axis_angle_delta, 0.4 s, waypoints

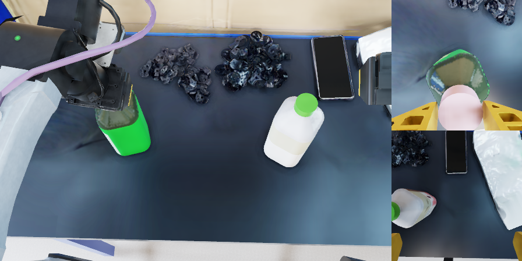R 272 -271 308, 44 1 -90, 1 -100 0, 93. L 304 173 218, 29 -5 -96, -17 -99 0, 34. Camera 1 -2 815, 37 4 -93, 1 -100 -4

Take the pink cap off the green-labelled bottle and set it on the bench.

left position: -0.1 -0.2 1.5; rotation: -0.47 -0.76 0.45 0.5; gripper: 2.2
